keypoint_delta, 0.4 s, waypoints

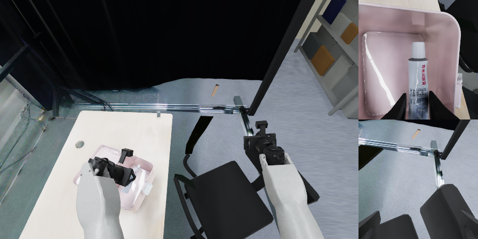R 358 731 440, 8 62 78, 99 -14 1, 89. L -213 759 258, 33 92 19, 90 -25 -37, 26. Base. Camera 910, -1 80 60, 100 1 0

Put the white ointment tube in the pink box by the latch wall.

L503562495499500500508499496 B500500500
